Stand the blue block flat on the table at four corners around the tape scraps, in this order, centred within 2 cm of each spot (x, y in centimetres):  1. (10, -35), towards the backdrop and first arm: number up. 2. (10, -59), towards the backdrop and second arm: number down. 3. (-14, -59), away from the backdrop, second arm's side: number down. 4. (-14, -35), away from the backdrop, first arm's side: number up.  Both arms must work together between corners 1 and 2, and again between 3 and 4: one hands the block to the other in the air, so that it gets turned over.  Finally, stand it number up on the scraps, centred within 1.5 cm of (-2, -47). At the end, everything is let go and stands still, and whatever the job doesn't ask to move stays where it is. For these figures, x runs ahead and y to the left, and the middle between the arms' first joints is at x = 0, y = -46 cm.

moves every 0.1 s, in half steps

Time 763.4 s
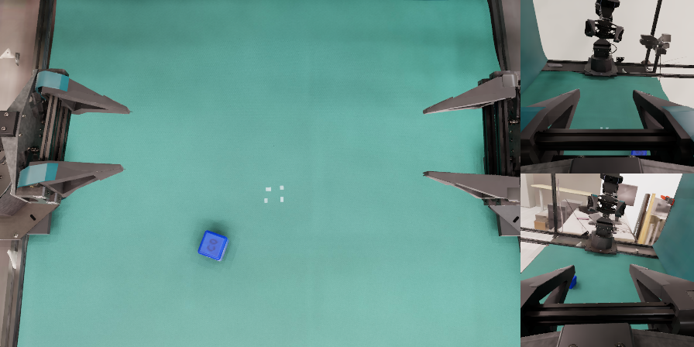C577 R546629290400501498498484599062 L460626289600499498498495400063

L509514491500504503500
L514528483501506506500
L526550467503512519500
L532562454507516532500
L535566449511518547500
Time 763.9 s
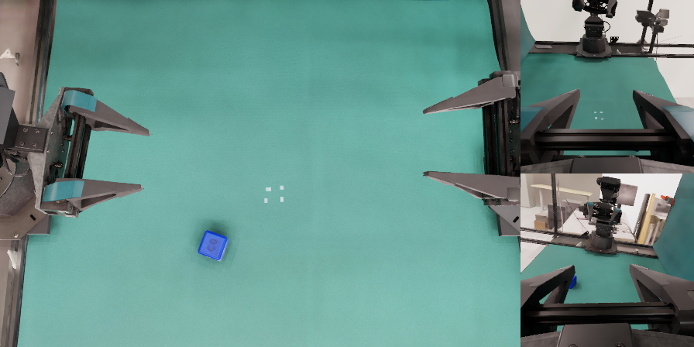C577 R546629290400502498498484599062 L464636285599512494494495400063

L536560452513518555500
L533554457515516559500
L530550460515516562500
L528544463518516561500
L527540465518516561500
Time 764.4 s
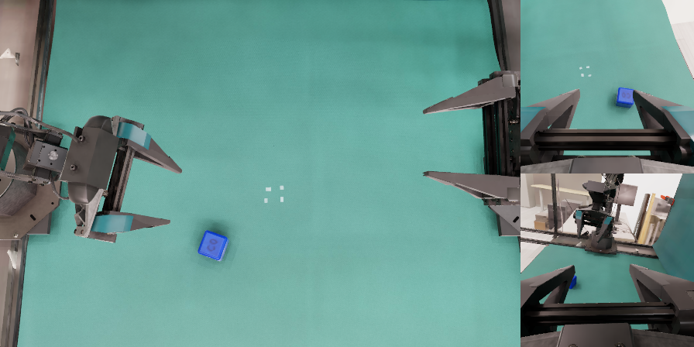C577 R546629290400502498498484599062 L471654276577562486482500402063

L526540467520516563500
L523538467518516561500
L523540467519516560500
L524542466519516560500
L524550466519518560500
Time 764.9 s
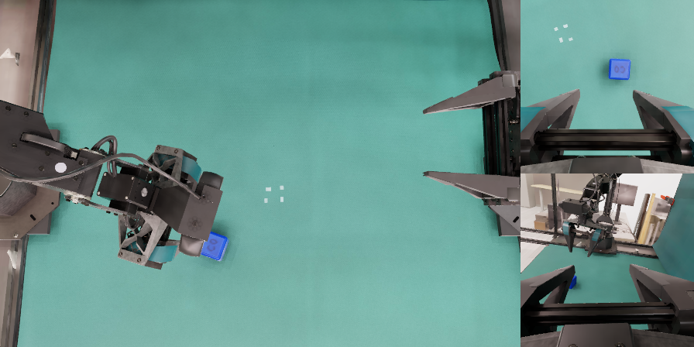C577 R546629290400502498498485599062 L476667269534594492472502404063

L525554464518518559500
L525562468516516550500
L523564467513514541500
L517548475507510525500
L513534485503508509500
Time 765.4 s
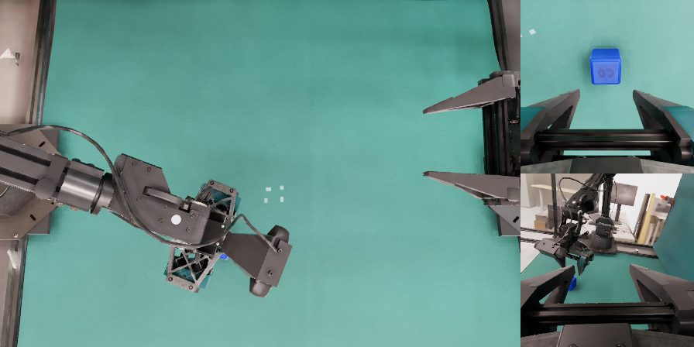C577 R546629290400502498498485599062 L479685264498600500464499407063

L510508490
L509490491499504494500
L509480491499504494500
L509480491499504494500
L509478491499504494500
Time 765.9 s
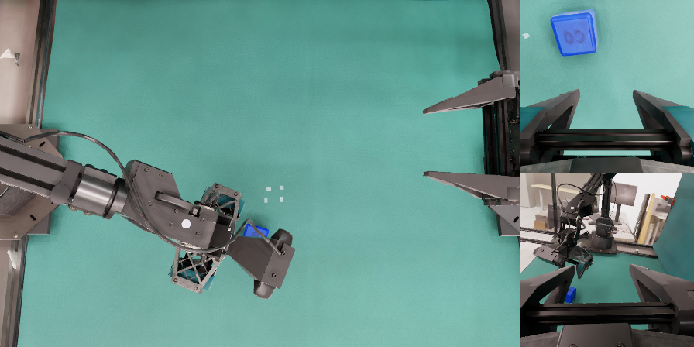C577 R546629290400502498498485599062 L479687264496600501463499407063

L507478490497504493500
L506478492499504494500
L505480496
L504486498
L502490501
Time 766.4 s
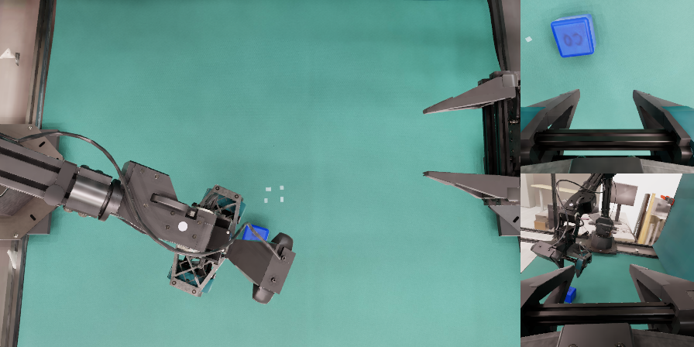C577 R546629290400502498498485599062 L480685263498600500462500408063

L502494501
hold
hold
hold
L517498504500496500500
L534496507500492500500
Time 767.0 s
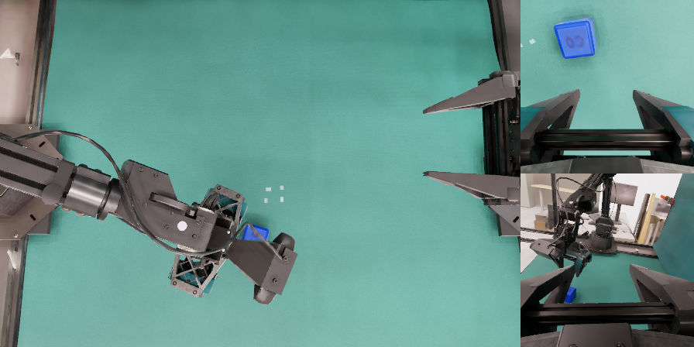C577 R546629290400502498498485599062 L482683263500600500462500408063

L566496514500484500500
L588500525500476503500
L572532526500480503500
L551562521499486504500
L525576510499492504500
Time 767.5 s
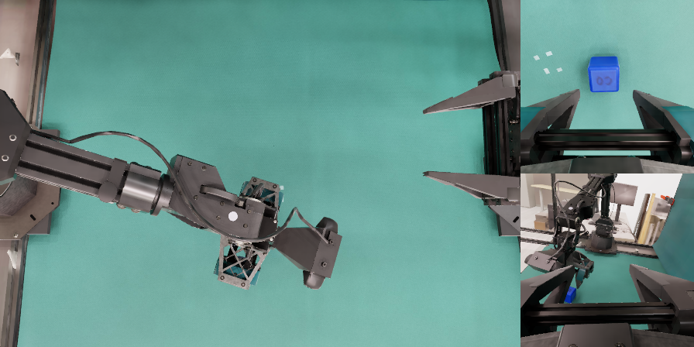C577 R546629290400502498498485599062 L496686266500600500471500404063

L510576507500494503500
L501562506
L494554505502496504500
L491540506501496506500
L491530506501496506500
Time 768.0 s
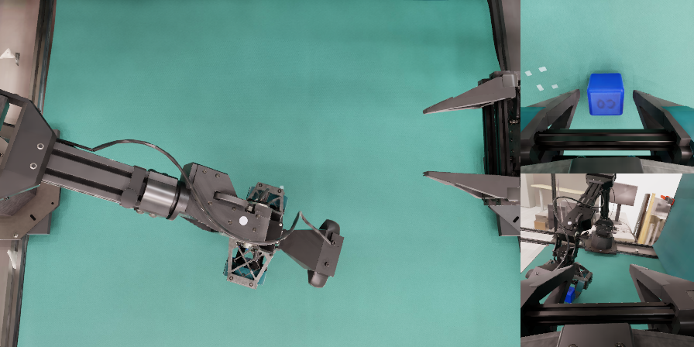C577 R546629290400502498498485599062 L497694266502600500472500404063

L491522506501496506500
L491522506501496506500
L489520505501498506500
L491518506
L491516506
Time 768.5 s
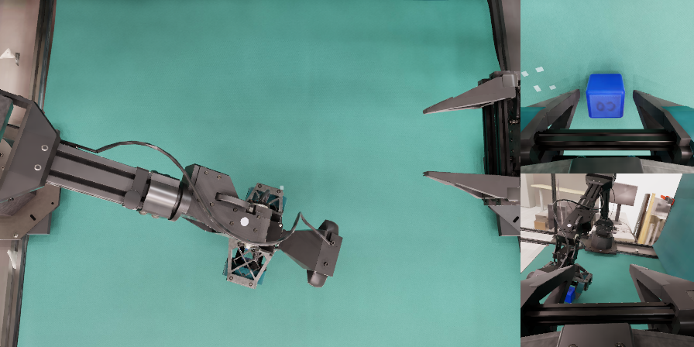C577 R546629290400502498498485599062 L497696266500600500472500404063

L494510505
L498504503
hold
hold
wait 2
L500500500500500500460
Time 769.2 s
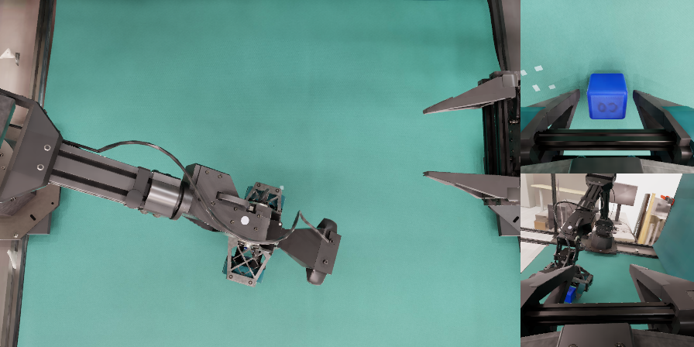C577 R546629290400502498498485599062 L496697266499600500473500404056

L500500500500500500460
L500500500500500500460
L500500500500500500461
L500500500500500500461
L500500500500500500461
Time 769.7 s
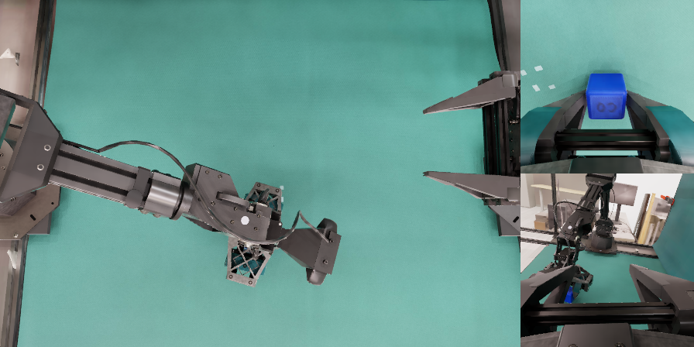C577 R546629290400502498498485599062 L496697266499600500473500404040

L497484505
L496468509500498500490
L484448537500490500490
L477428562500482497490
L463430599499470494490
L453440621501462496490
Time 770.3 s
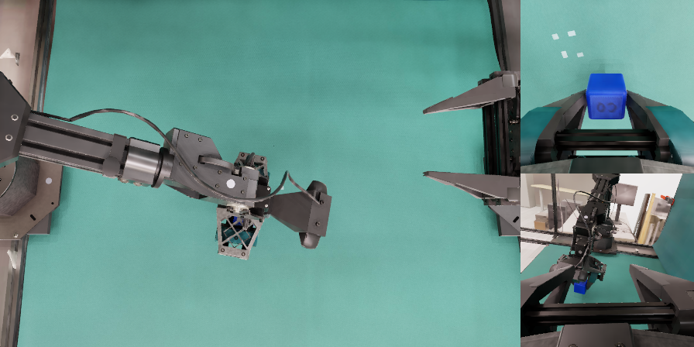C577 R546629290400502498498485599062 L492689276497600500482500402040

L446462633501456496490
L445476635501454496490
L449492625501458496490
L452504615500460497490
L461516595500468497490
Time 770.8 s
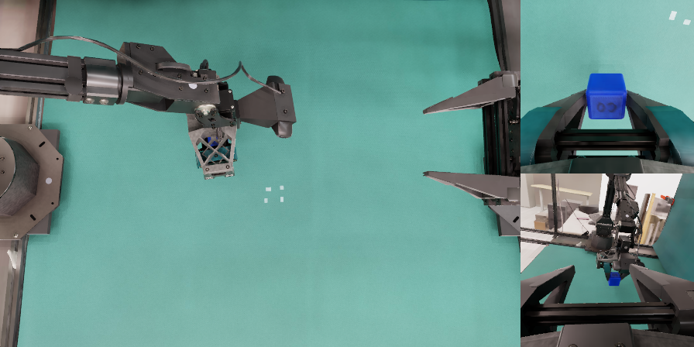C577 R546629290400502498498485599062 L479687307498600499519500402040

L468526578501474498490
L480532550502484497490
L488540528501490498490
L495538511
L496532502
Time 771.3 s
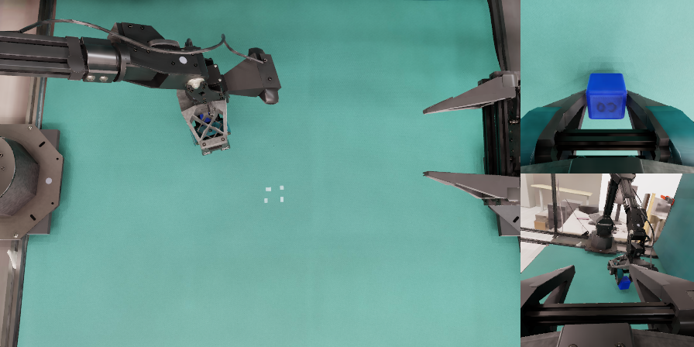C577 R546629290400502498498485599062 L475694316499600500530500404040

L498520499
L498510499
L498506499
L498504499
L498504499
L498504499
L498502499500500500524
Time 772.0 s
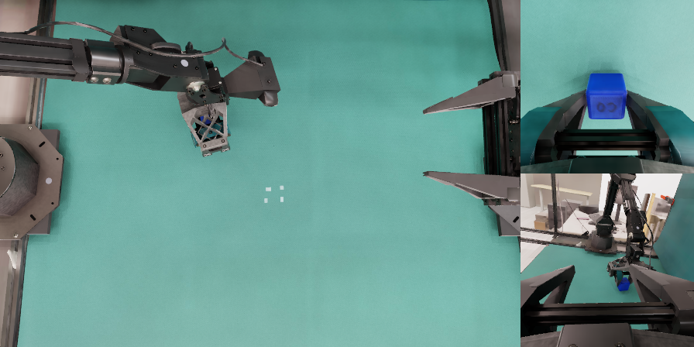C577 R546629290400502498498485599062 L475696316499600500530500404040

L498502499500500500524
L500500500500500500520
hold
hold
hold
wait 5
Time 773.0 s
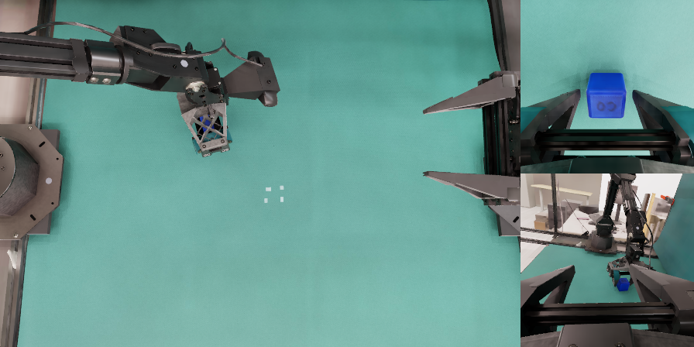C577 R546629290400502498498485599062 L475696316499600500530500405062

L500500500500500500460
L500500500500500500460
L500500500500500500460
L503500500500500500461
L500500500500500500461
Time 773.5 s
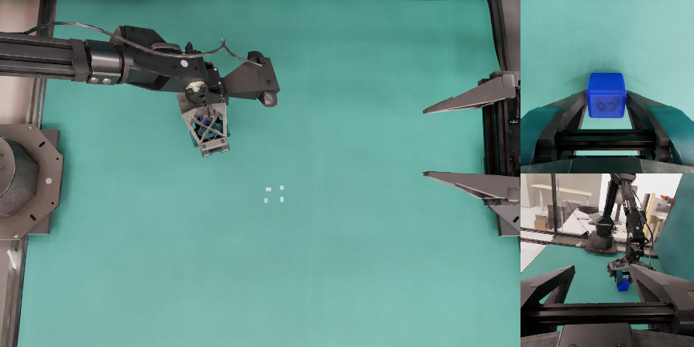C577 R546629290400502498498485599062 L475696316499600500530500405040

L500500500500500500461
R492510501496500499500 L503482500500500497490
R482522502490500500500 L504466498501502496490
R473534503476502500500 L516436491506504477490
R469542505461504500500 L527412485510508461490
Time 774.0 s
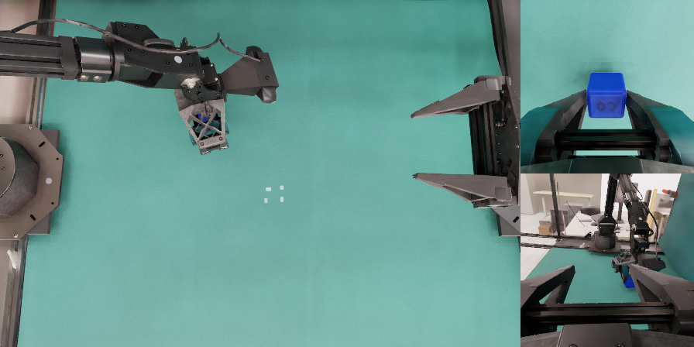C577 R543632290400501498498496600062 L476690316505600501530500404040

R468540504447504499500 L533412474514510444490
R468540504437504500500 L536422466516514435490
R471534504434504500500 L538432463518514429490
R473530503434502503500 L538440466517512427490
R475528504434502503500 L537446465516512428490
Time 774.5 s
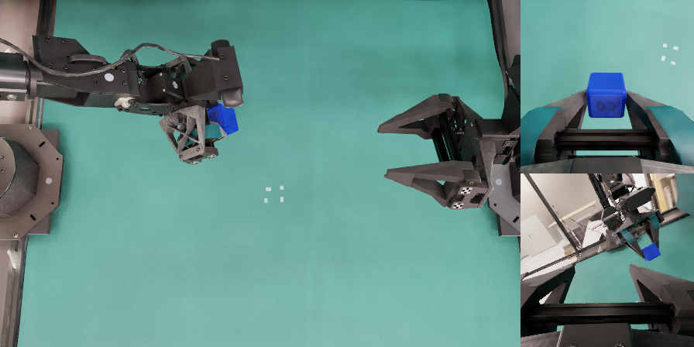C577 R537640290400501500500542591062 L483677311547588510523499403040

R475526504436502501500 L537448465514512427490
R475526504436502501500 L537452465513512429490
R473524503436502501500 L535454464511512432490
R472520502436500504500 L534456465511512435490
R468514504436500504500 L532458464510510436490
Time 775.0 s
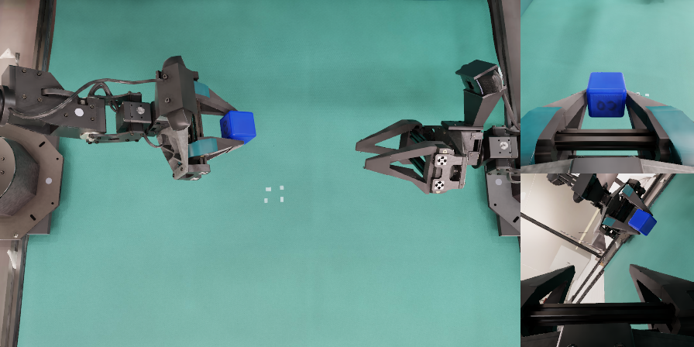C577 R531648291400502500502587550062 L492665305588547512515498401040

R463514504438500505500 L535464461510510441490
R461512504438502505500 L537466457508512442490
R457512502445500506500 L540462453506512446490
R453510501451500505500 L544462448505514450490
R453504501468500504500 L540466453504512466490
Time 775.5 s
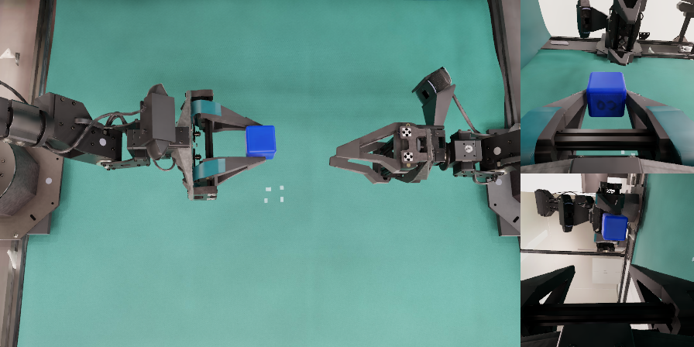C577 R522654292400502500502600504062 L501657296599508507507499400040

R454500500482498505500 L539466459502510477490
R470494501494498505500 L523480474502506490490
R484490501 L510490485502504494490
R494486501 L503496492
R497486500 L502496494
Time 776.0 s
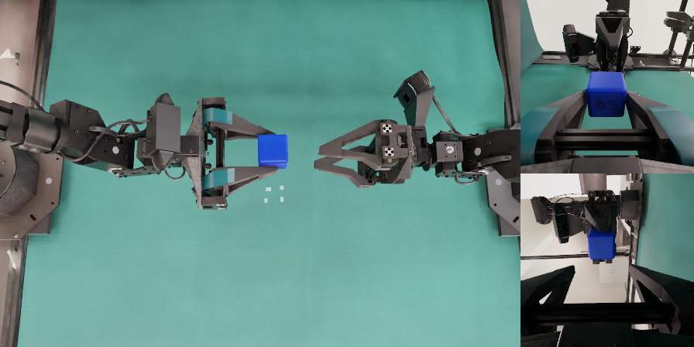C577 R518655292400502499502600498062 L505654293600502503504499400040

R497488500 L502496494
R497488500 L502496494
R497488500 L502498494
R499490502 L501500496
R499492502
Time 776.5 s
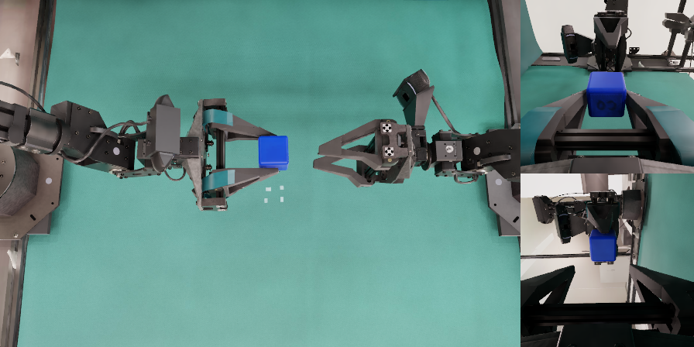C577 R517654292400500499500600499062 L505654292600501503503499400040

R500494500
R500494500
R501496498
hold
hold
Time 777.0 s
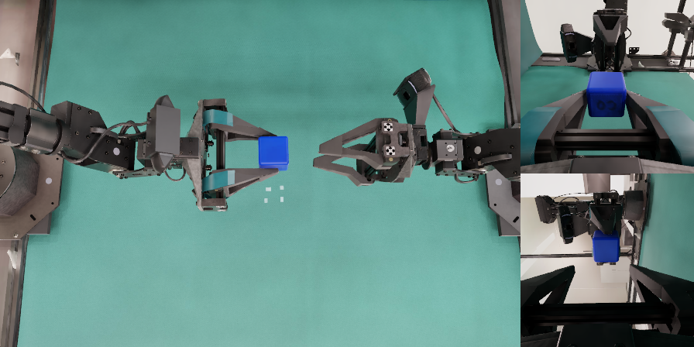C577 R517653292400500499500600499062 L505654292600501503503499400040

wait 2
R486504502
R471508504
R449514506
R433516505
R434514503
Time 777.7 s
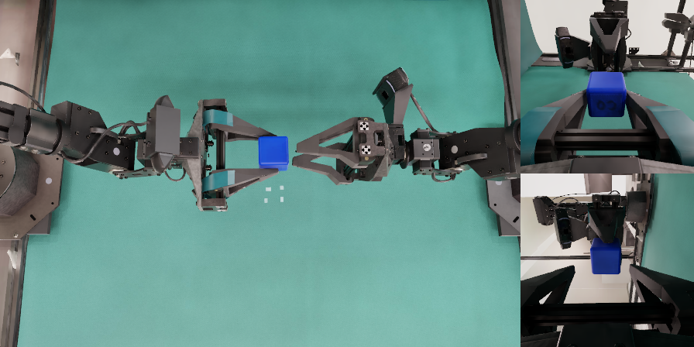C577 R509653292400498499498600499062 L505654292600501503503499400040

R443510502
R458510500
R468508500
R483510500
R490508500
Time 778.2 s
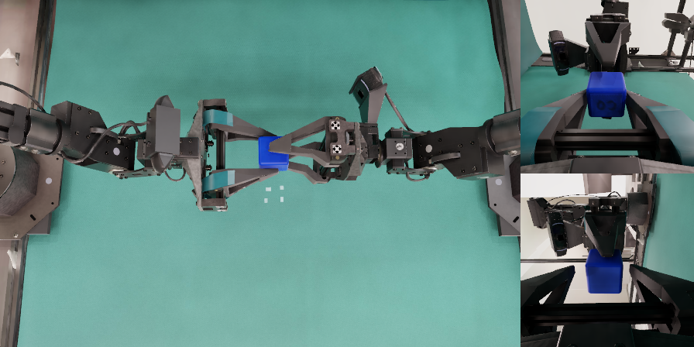C577 R501654292400499499499600500062 L505654292600501503503499400040

R496508499
R498508499
R498508499
R498508499
R499506502500500497460
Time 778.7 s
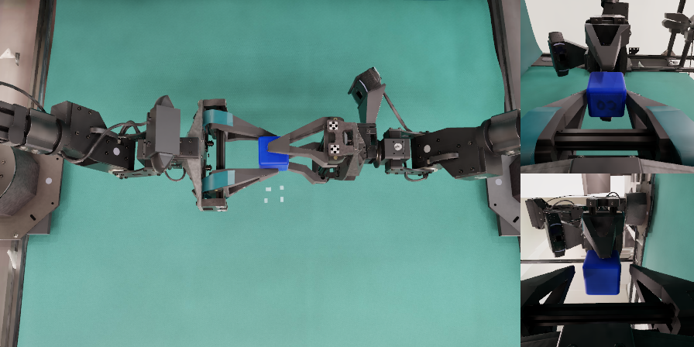C577 R501654293400499500499600500056 L505654292600501503503499400040

R500504500500500497460
R500502500498500499460
R500500500500500500462
R500500500500500500462
R500500500500500500462
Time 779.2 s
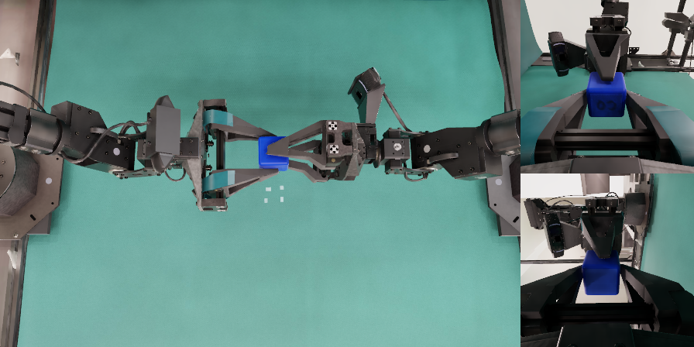C577 R501655293400500500500600499039 L505654292600501503503499400040

R500500500
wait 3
L500498500500500500524
L500498500500500500524
L502498501500500500520
hold
hold
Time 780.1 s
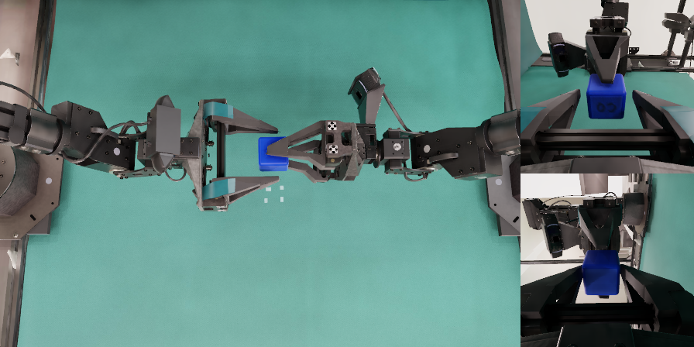C577 R501655293400501500501600499039 L505654292600501503503499400062

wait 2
R518500503500502497490 L483498500
R535502505 L468500500
R561514518500506478490 L440502499
R576522531501510464490 L421504498
R575530540500514451490 L427506500
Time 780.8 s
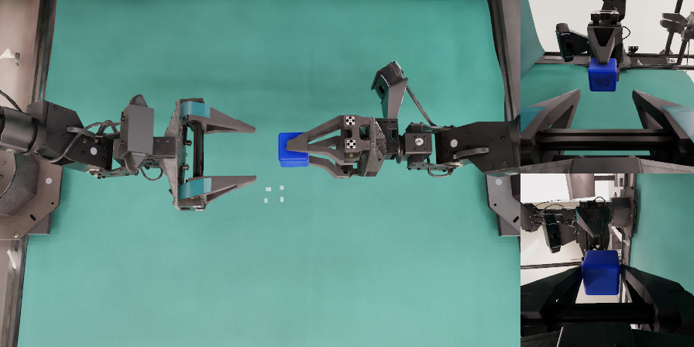C577 R509656295401513503513599499039 L496653292600500503503499400062

R568538542500514444490 L442508499499502502500
R560544540500514441490 L464510499
R556548539499514438490 L480510501
R550546537496514436490 L491506503
R543540537494512435490 L492508504
